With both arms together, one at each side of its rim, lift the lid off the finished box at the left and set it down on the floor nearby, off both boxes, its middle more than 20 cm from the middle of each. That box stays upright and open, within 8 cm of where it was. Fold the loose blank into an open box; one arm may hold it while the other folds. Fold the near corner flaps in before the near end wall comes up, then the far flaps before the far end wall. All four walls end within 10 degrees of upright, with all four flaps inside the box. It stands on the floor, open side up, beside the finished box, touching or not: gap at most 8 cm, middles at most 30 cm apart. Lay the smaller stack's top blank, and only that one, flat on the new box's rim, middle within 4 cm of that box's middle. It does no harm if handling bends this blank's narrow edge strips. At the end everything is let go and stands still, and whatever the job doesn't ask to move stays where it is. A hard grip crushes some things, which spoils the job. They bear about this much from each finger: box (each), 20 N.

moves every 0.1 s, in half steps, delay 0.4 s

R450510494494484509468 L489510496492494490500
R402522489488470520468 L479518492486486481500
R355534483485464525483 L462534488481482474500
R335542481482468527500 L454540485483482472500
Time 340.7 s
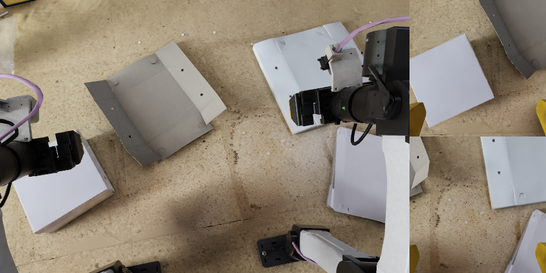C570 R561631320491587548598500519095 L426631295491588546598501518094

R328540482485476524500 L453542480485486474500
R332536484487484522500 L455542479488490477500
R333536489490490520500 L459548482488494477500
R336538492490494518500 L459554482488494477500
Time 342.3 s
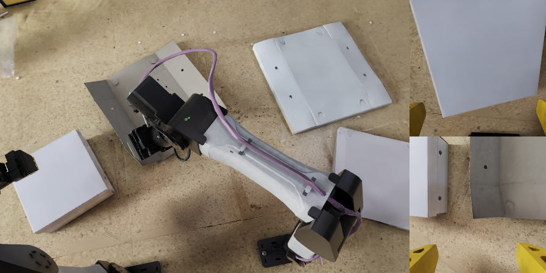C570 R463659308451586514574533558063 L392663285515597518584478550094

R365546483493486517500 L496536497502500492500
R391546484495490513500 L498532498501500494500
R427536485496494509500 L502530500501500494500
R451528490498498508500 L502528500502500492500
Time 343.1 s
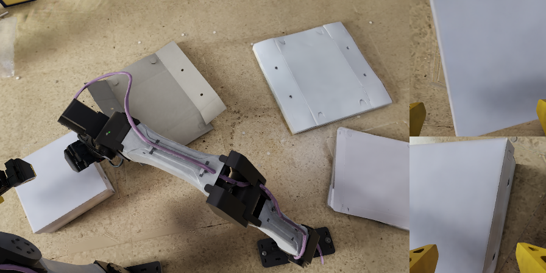C570 R425676305440580503562544565063 L386676283519597516581476553094

R485500495 L511506498500500492500
R485500495 L511506498500500492500
R489502494 L511504498500500492500
R493502495 L509504496500500492500
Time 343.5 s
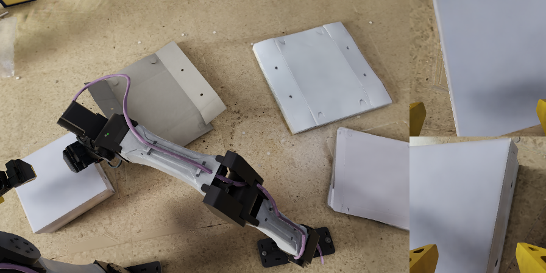C570 R424677305439579503562545564063 L385677283518597516581476553094

R497502495 L509502496
L505500497
hold
hold
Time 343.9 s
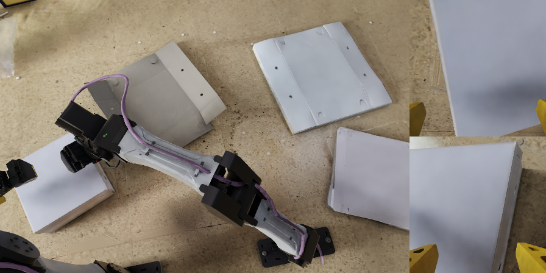C570 R422677304438579502561546565063 L386677284521596516581474553094

hold
hold
hold
R500520500 L498518500
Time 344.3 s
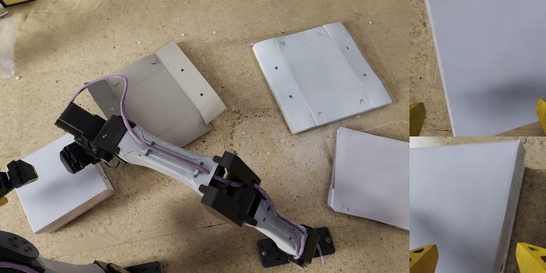C570 R422677304438578502561546564063 L387677283523596516580472553094

R498540498 L498536500
R499560496 L496552499
R501572494 L491556502
R492550490 L496538511503500507500
R482528488 L502520519505500507500
R477506481501496504500 L512504523505500503500
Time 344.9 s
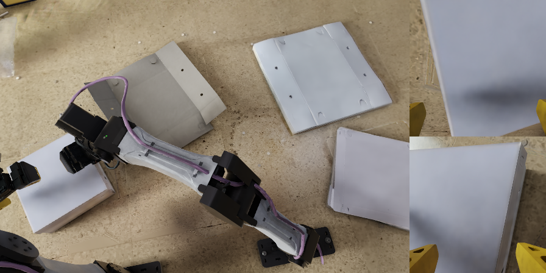C570 R421680304438578502561546565063 L388682282525596515580471553094

R474492476500494508500 L518494524506500499500
R472480476500492510500 L526490524507500497500
R470474476498492512500 L530488522507500493500
R464470468497488516500 L538488524508500489500
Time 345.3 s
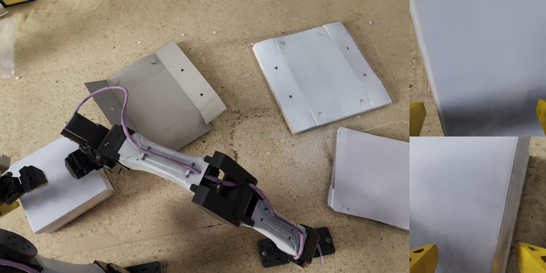C570 R420687302438579501560547565063 L389687282525596514580471553094

R458466457496486518500 L548486526511500486500
R460458457496486518500 L548480526511500486500
R460452457496486518500 L548474526509502485500
R462438458496486518500 L548460526509502485500
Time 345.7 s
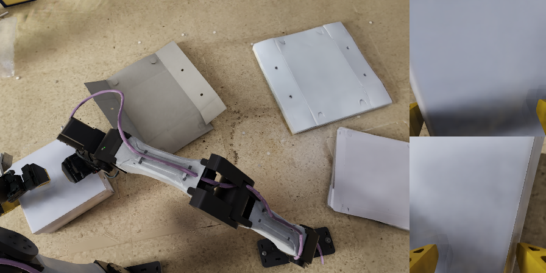C570 R418687300438578500559547565063 L389687283525596515579471553094

R462428458496486520500 L548444524509502485500
R464410456496486520500 L548420524509502485500
R466402454494486517500 L551402522509502485500
R471400453495486515500 L553396521509502485500
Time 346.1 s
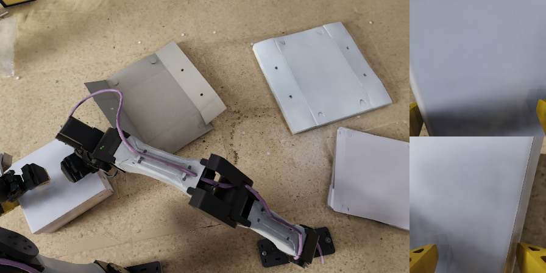C570 R418686301438579500560547565063 L389687284525596516579471554094

R473408452493484513500 L558398518509504485500
R475434450493484513500 L560424516507504483500
R475458450493484513500 L560448516506504481500
R475474450493484513500 L560464514506504481500
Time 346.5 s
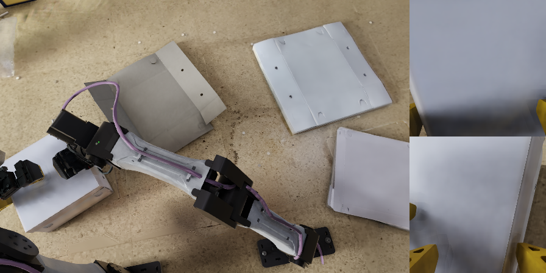C570 R417675301436577502559547565063 L387679285523596517579471554094

R473476450493484513500 L558468516506504483500
R473474450493484513500 L558468518507502483500
R471474451493484513500 L555468519507502483500
R471472451493484515500 L555468519507504483500
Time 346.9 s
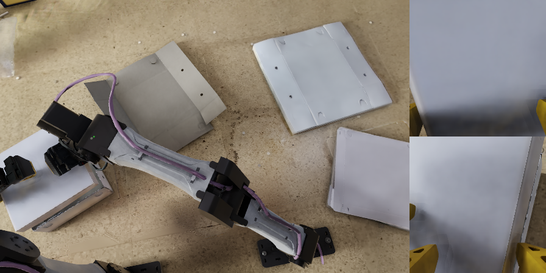C570 R417670301437577502559547565063 L388673284523596517579472554094

R469472451495484515500 L553468521509504484500
R469474453495484515500 L553468521509504485500
R469474453495484515500 L553468521509502485500
R486472450495484515500 L568468518509502485500
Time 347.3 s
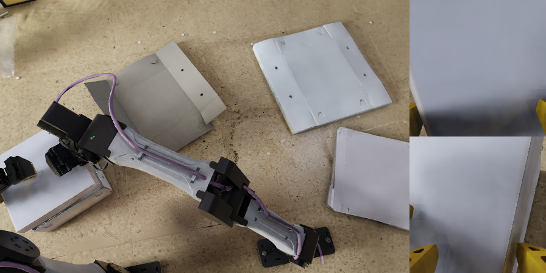C570 R417670301437578501560547565063 L388673284524596516579471554094

R502472447495484515500 L583466513509502485500
R517466446495484515500 L598464510509502485500
R516432450497484524500 L600460510511502486500
R519400457502484533500 L603462506511500488500
R526390460503484537500 L609466504511498486500
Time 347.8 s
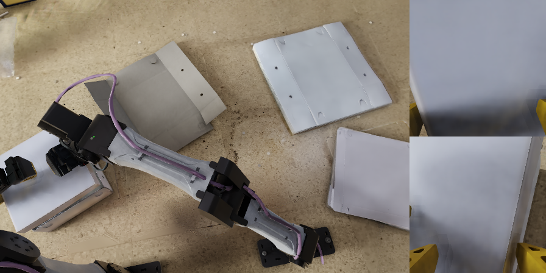C570 R420675300440580500561546564063 L390673284525596515579471554095

R547394458503482535500 L628470501511498486500
R559396459503480535500 L637468499513496488500
R568402459503480535500 L643468498513494488500
R570406457503480535500 L643468498515494489500
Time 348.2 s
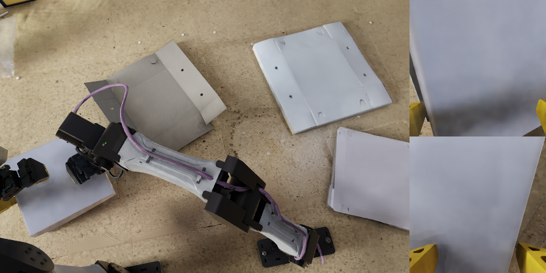C570 R430678297445584498564544563063 L400671281525596515580471553095

R570414457503478535500 L641472500515492487500
R572422455502478533500 L639476499515492485500
R570430455500478531500 L635478501515492485500
R568436455500478531500 L630480502516490483500
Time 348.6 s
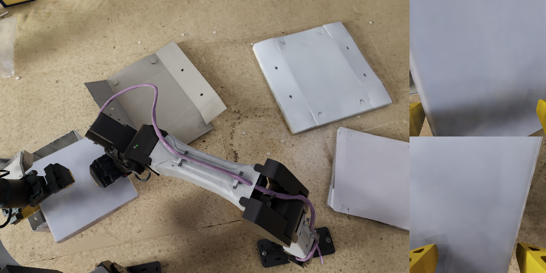C570 R447674294444583498564544563063 L418668278523596515580473553095

R562442455500478529500 L621480506516490483500
R559448453498476528500 L615482509514490482500
R550452453499476526500 L606484511514490482500
R547458450495476525500 L599486514516490483500
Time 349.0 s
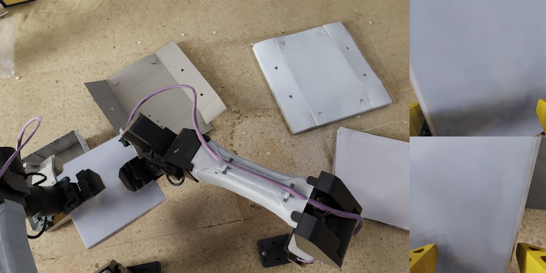C570 R464671292443582499562544564063 L436667274522596516581473552095

R542462445493476525500 L591486516518488483500
R542466445491476523500 L587484524521488486500
R542470445491476523500 L584482531523488486500
R542472445492476521500 L582482537525488487500
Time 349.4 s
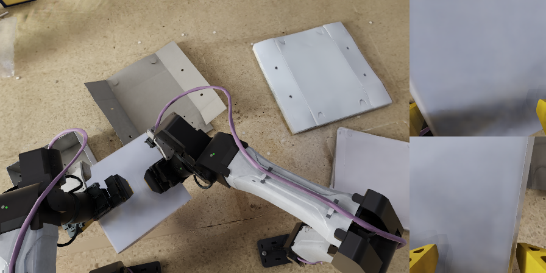C570 R478669291442581501562543566063 L451666271523596514580473553095

R542478443490476520500 L579482542526486485500
R544482442488476518500 L581484545528486483500
R546488442488478518500 L582484547530486484500
R549494440487478516500 L586484550532486484500
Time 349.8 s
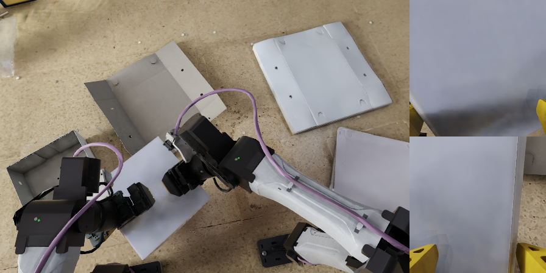C570 R487669290440580501560544567063 L462667267524596512580473554095

R553500441487480516500 L590484551532484482500
R555502442487480516500 L594486551533482480500
R559512440487480514500 L598492550531480478500
R561518439487480514500 L602496549531480478500
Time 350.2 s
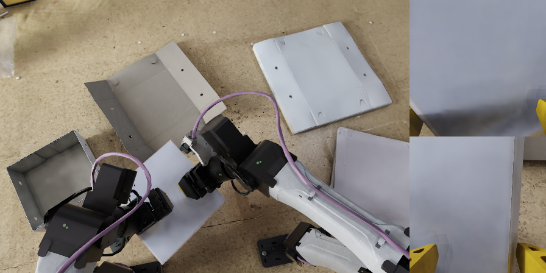C570 R496670288439580499558545568063 L472669264524597511579474555095

R566534438485480513500 L609510546529478477500
R568548436485480511500 L615520546529478477500
R559566438485480511500 L609536546529478475500
R549578440487482512500 L600546549530478473500
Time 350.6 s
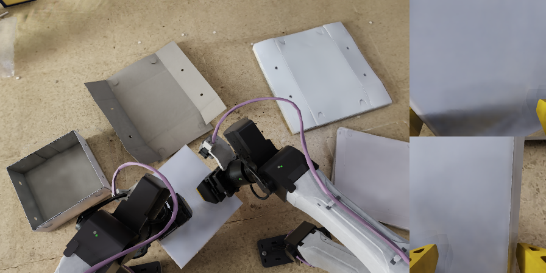C570 R506673286439579498557545569063 L483673262524596512579474556095

R527574446489484514500 L583544553530480471500
R511566457491486515500 L574536558530482471500
R496546469494486517500 L565518560531486469500
R489536473494488517500 L563504562531490469500
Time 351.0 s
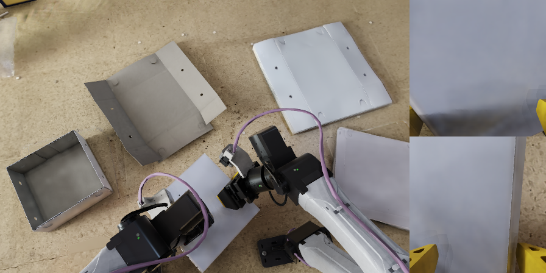C570 R518684282440580494556547568063 L493684259522597512577475558095

R487526473494490517500 L562494559531492469500
R487524471493492517500 L562492559530494471500
R495518485498496510500 L532502535519494486500
R500514498504500503500 L504512513508496500500
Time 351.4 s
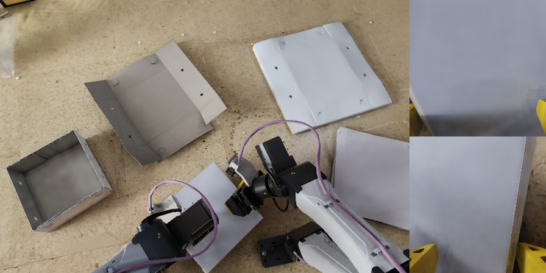C570 R521695281441580492554547570063 L495695259521597513575475562095

R513504507 L491500504510496500500
R527502509 L481496494511496498500
R526500503 L482494496511496498500
R515494497 L489490502511496498500
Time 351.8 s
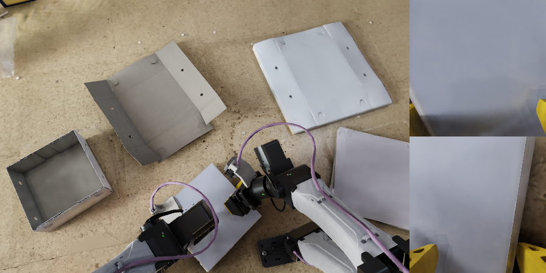C570 R520699282440580494553546571063 L495699259521597513574476562095

R505492487499494504500 L496492507508496500500
R503494484497496504500 L498494510508496502500
R503496484495496503500 L498494510508496500500
R503496484 L500494510508496500500
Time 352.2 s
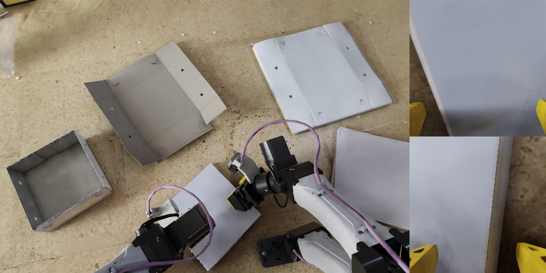C570 R523700285440580497555544571063 L493699258522597514574474562095

R503496486 L500494508508498500500
R502496490 L501496506506498499500
R501496494 L501498506
L501500504
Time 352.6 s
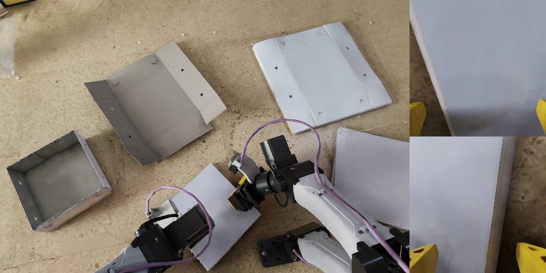C570 R523700284440580495553545572063 L493699258521597515574475563095

hold
hold
hold
hold
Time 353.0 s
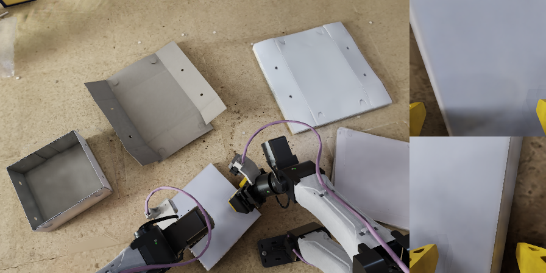C570 R523699283439579494552546572063 L492699259520596518573473563095

R478460528500508502500 L479468504509524504500
R456416554499516504500 L458436508518548510500
R430394592498524508500 L427418530527568518493
R415398607496528507500 L408416551532578525493
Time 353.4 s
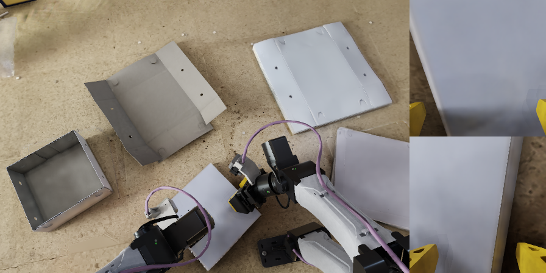C570 R523699283439579493552546572063 L493699259521596518573473563095

R410438612489532506532 L392438570530584535500
R405466618487532504532 L387456575525592538500
R400486631491534504517 L393468585523596537500
R396494642497534505500 L403470597524600533500
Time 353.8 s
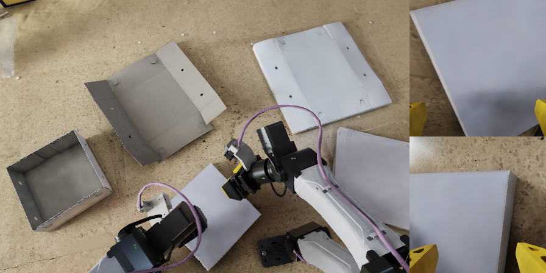C570 R514684295435576500555547570063 L484688265522594527584468544088

R393506648499534506500 L410474612526600534500
R390514649501534506500 L413476627530598533500
R390524649503532507500 L417476638533594531500
R391528647503532507500 L419474647536590532500
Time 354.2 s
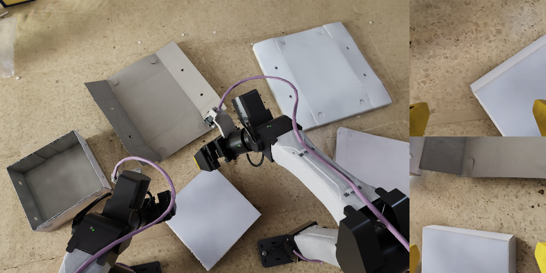C570 R499680313433574502562553558094 L463684277512595530597482515088

R391534647503532507500 L420478653536588536500
R391538645503534507500 L420482655535584540500
R394542640502534509500 L422486656532584543500
R395544636502536509500 L424486654529582547500
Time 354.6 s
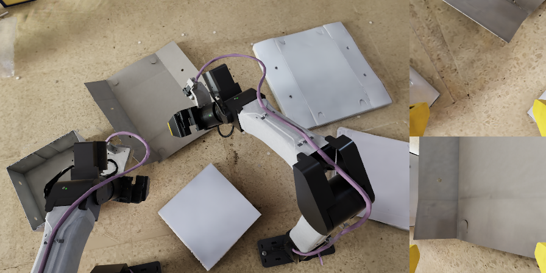C570 R483684335432573509567557548094 L447685294509595531598498478088

R412536613501532506500 L439486632526572544500
R429530592501530504500 L451486611522562541500
R451522563499524504500 L467486583517550536500
R462520549500522502500 L474486570514542531500
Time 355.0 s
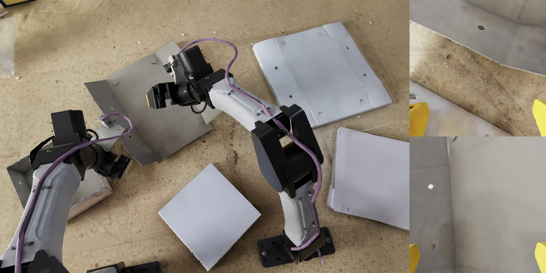C570 R467689356431570518570560538094 L434687315504593537582518445088

R476524530498516500500 L482486551512528521500
R483526515498512498500 L490486539510518512500
R487528505499508496500 L494486527509512506500
R487524505501506496500 L497488526508508502500
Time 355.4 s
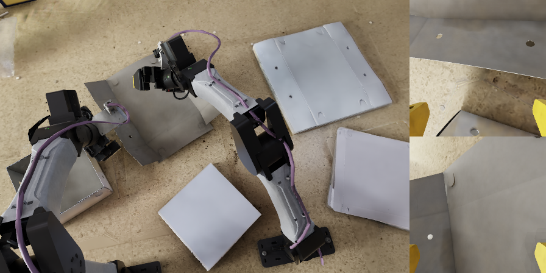C570 R458691369430567526571563531094 L428687327498590543560535428088

R487524505503506496500 L497488524508506502500
R486522507503504496500 L499488524508506500500
R489520506 L500490520506504499500
R493512507 L501494515
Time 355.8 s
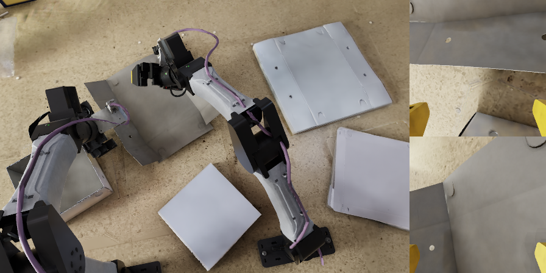C570 R457691370431567527572563528094 L427687329496590544554539425088

R497500505 L505498507
R498490508 L505500503
R499490506 L504500501
R500494502
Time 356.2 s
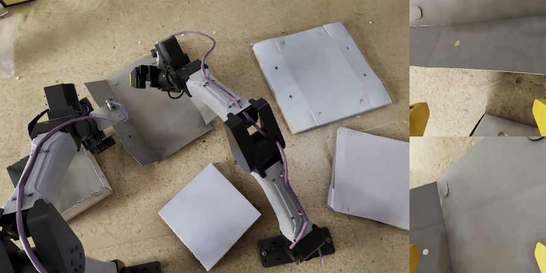C570 R456695369433569528574562526094 L426685331496589546552541425088

R500494502
R500496500
hold
hold
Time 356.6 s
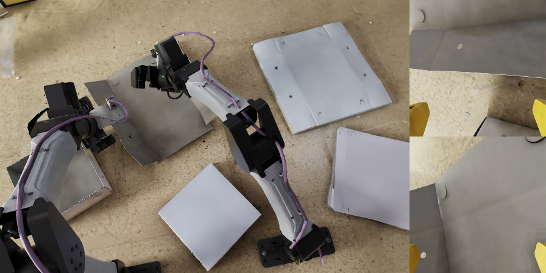C570 R456695370433568529574562527094 L427685332497588547552541425088

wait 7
R502510500 L500516498
R502522498 L500532498
R500532498 L498546498
R503542496 L499558494
R508552491495502497500 L502546492
R511558488491502494500 L501528496
R513562484487502491500 L515504509
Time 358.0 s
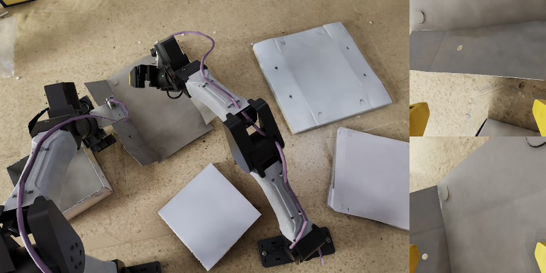C570 R455694371432567530573562528094 L427687332497588547552541425088

R516564483485502491500 L531494520
R513560484485502491500 L540486524
R513556484487502491500 L547476532
R513552484487502491500 L553484500
